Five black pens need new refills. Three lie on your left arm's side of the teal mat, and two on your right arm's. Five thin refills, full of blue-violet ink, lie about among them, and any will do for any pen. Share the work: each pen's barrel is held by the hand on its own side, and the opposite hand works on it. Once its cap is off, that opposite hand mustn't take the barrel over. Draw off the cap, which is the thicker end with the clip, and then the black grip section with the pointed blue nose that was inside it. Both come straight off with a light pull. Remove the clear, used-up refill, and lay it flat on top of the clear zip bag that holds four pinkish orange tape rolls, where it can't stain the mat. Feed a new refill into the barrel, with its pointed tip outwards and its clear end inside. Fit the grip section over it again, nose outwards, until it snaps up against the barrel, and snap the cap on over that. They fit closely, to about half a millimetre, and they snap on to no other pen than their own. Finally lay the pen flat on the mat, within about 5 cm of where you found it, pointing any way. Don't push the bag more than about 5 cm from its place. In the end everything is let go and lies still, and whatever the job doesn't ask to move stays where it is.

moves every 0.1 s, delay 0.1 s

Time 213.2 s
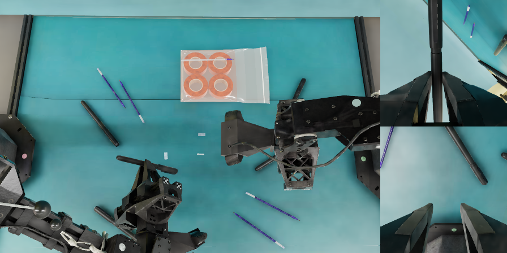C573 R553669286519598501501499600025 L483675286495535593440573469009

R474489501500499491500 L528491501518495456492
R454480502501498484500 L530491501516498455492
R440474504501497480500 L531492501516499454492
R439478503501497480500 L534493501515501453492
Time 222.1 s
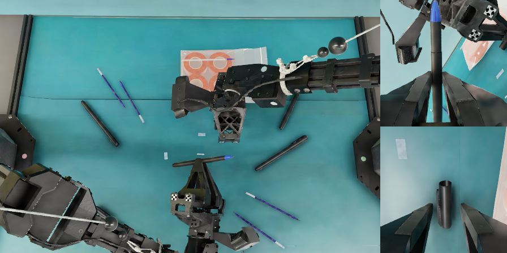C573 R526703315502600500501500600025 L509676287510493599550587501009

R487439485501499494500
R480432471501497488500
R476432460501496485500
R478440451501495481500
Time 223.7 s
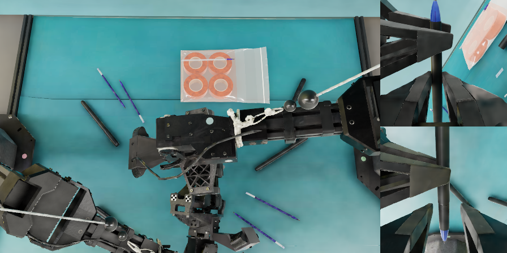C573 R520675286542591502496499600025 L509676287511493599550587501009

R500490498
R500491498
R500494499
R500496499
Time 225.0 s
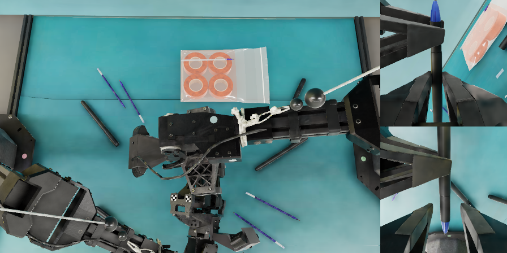C573 R520673286541591502496499600025 L509676287511493599550587501009

R499500498500500501490
R499500499500500501478
R500501499500500500483
R500501500500500500495
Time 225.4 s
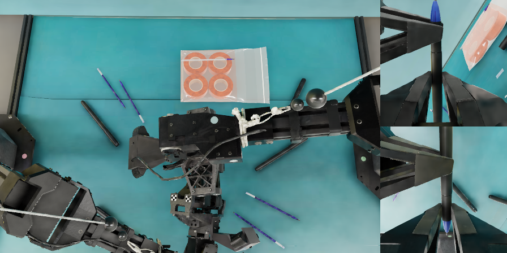C573 R520673285540592502496499600006 L509676287511493599550587501009

R500501500500500500495
R500501500500500500495
R505498500
R509496500
R518490500
R525486501
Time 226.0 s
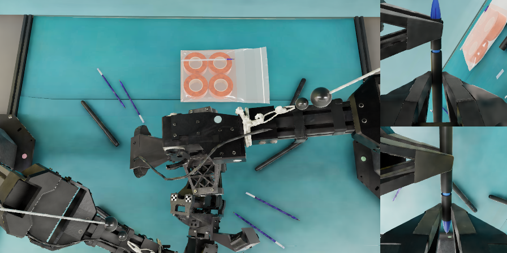C573 R521672285539592502496499600006 L509676287511493599550587501009

R528485501
R529486501
R524488501
R520491501
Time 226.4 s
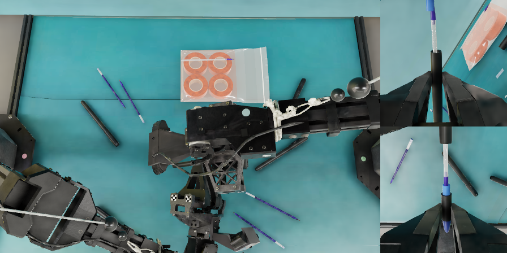C573 R530666286539592502496499600006 L509676287511493599550587501009

R512497501
R507501501
R504504501
R503504500
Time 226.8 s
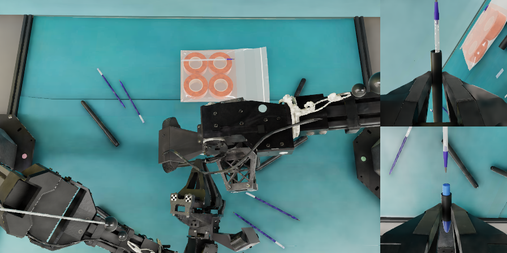C573 R533664286538592502496499600006 L509676287511493599550587501009

R502504500
R502503500
R502503501
R501503500
hold
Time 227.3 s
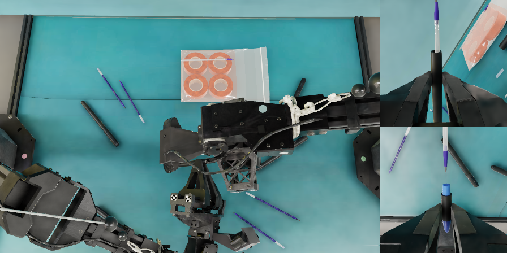C573 R534664286539592502496499600006 L509676287511493599550587501009

R500503500
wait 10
R500505513500501503495
R500509526500501506495
R496519545500502512495 L496501500500500506492
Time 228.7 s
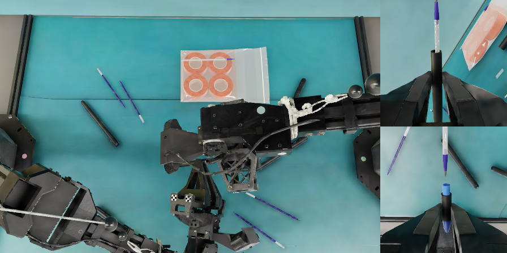C573 R534667287539592502495499600006 L509676287511493599550587501009

R494524559500504518495 L492501501500500511492
R487537550500504525495 L485500500499500518492
R481547537500504531495 L481497499498501522492
R478550522500503532495 L479495498498501523492
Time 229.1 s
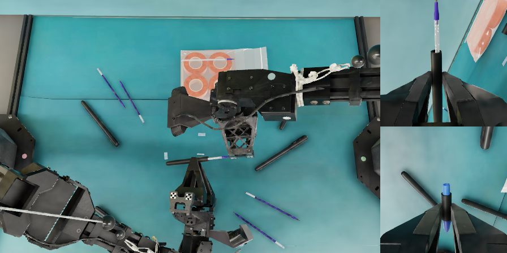C573 R532680303520598501499499600006 L506678288511494599534594502009

R478548515500502530495 L479496495498501523492
R483538511500502521495 L482496494498501519492
R490531509501502512495 L486496495498501515492
R495525504500501504495 L490495496498501510492
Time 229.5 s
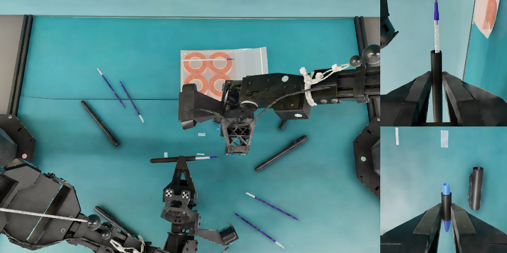C573 R526696307490600501500499600006 L500678289511497599507600502009

R498521504 L492497495499502507492
R499512503 L495497495499501503492
R501506504 L498496495
R500501504 L498496496
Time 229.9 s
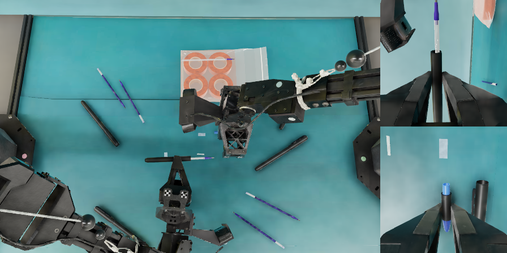C573 R525702307489599500500500600006 L498678289512499599498600502009

R500501504 L498495496
R500501504500501501515 L498496496
R500500504500501501515 L499497496
R500500504501501501512 L500498497
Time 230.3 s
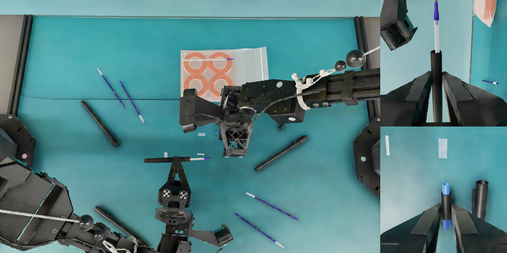C573 R525703307488599500500500600013 L498677288512499599498600501009

R499500502
hold
hold
hold
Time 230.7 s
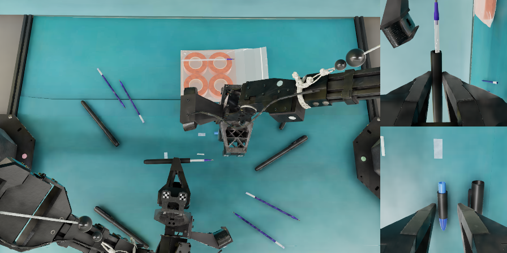C573 R525703308488599501501499600020 L498676288512499599499600501009

hold
hold
hold
hold
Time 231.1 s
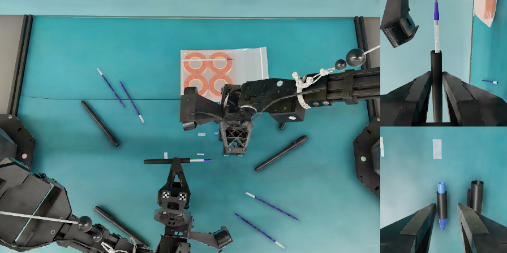C573 R525703308488599501501499600020 L498676288512499599499600501009

R500489501
R499476501
R493456499
R484439498500500502500
R471436490500498502500
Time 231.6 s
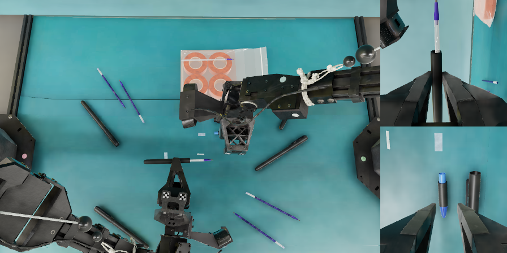C573 R525696308490600501502499600020 L498676288512499599499600501009

R461439481500497501500
R460448465500496501500
R464458454500496500500
R478476449500496500500
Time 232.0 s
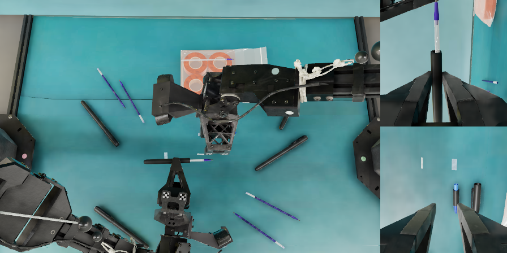C573 R513677302490599501500499600020 L498676288512499599499600501009

R490488449500497500500
R496503465
R497512480
R497515493
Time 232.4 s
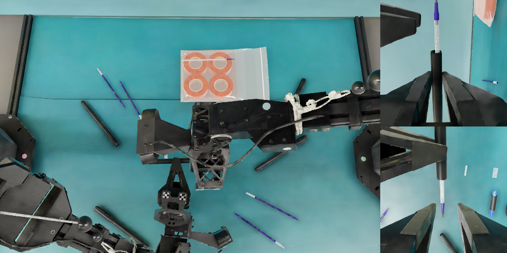C573 R510675286490600500497500600020 L498676288512499599499600501009

R499515499
R499509499
R500504499
hold
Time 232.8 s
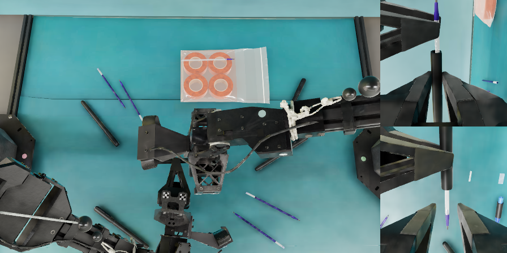C573 R509679286490599500497500600020 L498676288512499599499600501009

hold
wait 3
R499500499500500500492
R499500499501499501492
R499500499501499501483
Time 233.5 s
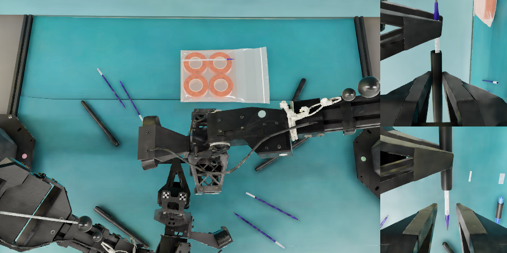C573 R510679286490599500497499600015 L498676288512499599499600501009

R499499499500499501487
hold
hold
hold
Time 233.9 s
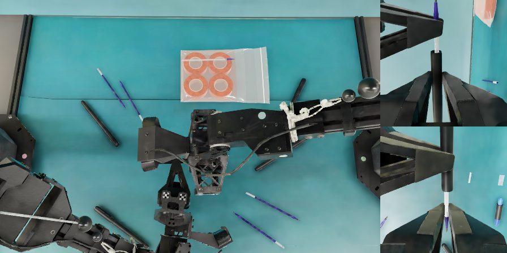C573 R509679286489599501497499600001 L497676287512499599499600501009

hold
R511499500
R523499501
R534499501
R539497502
R540497503
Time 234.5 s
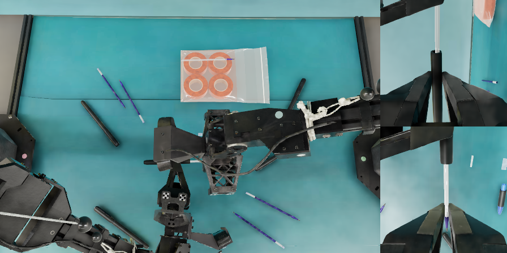C573 R517680286490599501497499600001 L498677287513500599499600501009

R540497502
R539497504
R538498505
R520499526
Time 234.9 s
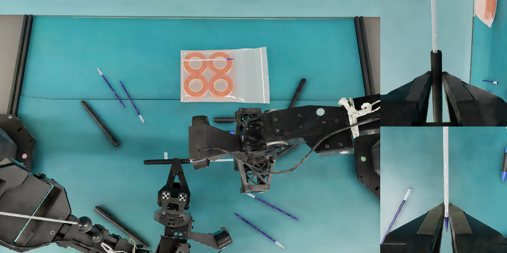C573 R531679286489599500497499600001 L498676287513499599499600501009

R503500546
R493506566500503499500
R489510574500504499500
R487515576500504499500
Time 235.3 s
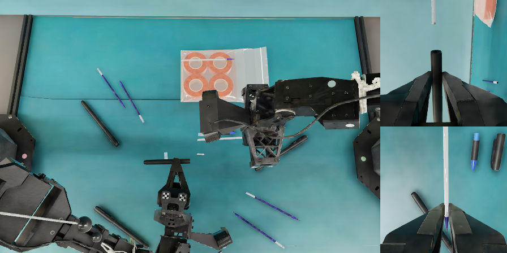C573 R534680301489599500495499600001 L498676287513499599499600501009

R487516576500503500500
R488517575
R489517575500503500500
R489517573500503500500
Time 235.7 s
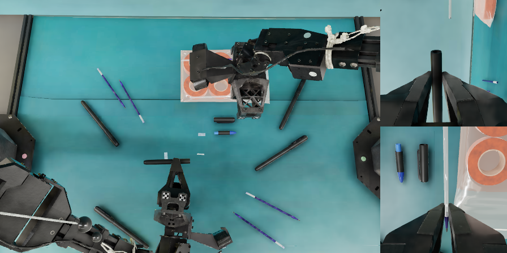C573 R530685326489599500496499600001 L497676287513499599499600501009

R490517570
R493520551
R496524533
R497522515
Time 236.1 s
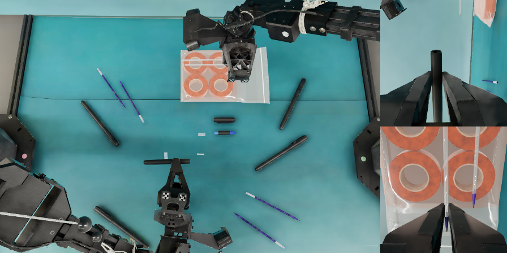C573 R528692346490599501498499600001 L497676287513499599499600501009

R497518507
R499511504
R500506503
R502503503
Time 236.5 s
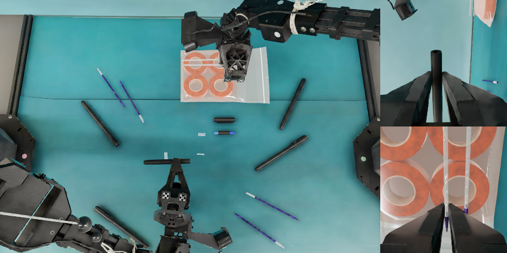C573 R526697348489599501498499600001 L497676287513499599499600501009

R503503502
R502502502500501499514
R502502502499501499511
R502502503500501499507
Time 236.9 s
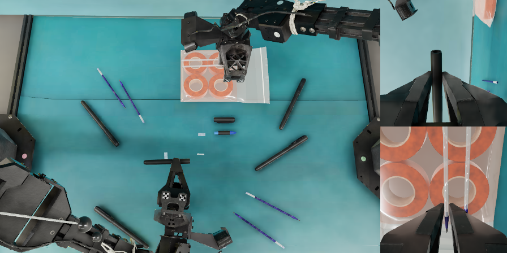C573 R527697348489599501498499600007 L497676287513499599499600501009

R502501503
R501500502
hold
hold
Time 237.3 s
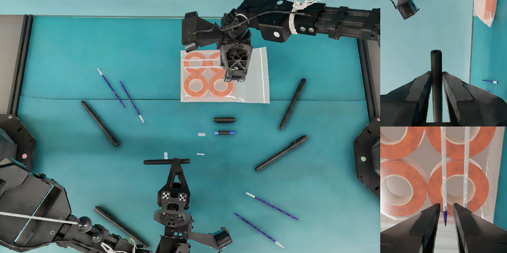C573 R527697349490600501499499600011 L497676287513499599499600501009

hold
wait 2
R500488498500500500505 L490501500
R501479494499500500505 L481500500
R506478471500504500500 L477500499
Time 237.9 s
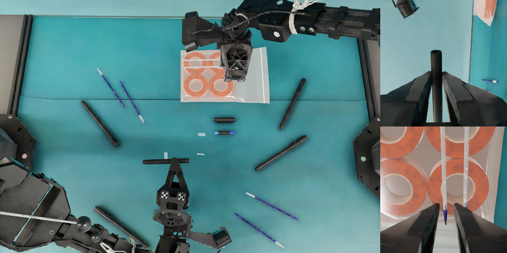C573 R528697348491600500499500600014 L496676288512500599500600500009

R509482449501509500500 L479501497
R513491430501509499500 L486502495
R514496422500508499500 L492501496
R517499423500508498500 L496501498
